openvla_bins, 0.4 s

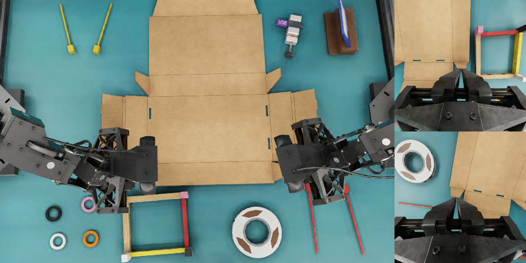R 188 72 713, -36 27 89, -21 -96 20, 0. L -124 85 715, 36 18 91, 3 98 -20, 0. Camera 766, 0 -21 -98

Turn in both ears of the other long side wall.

136 119 106 139 135 130 0 114 110 107 132 121 139 0
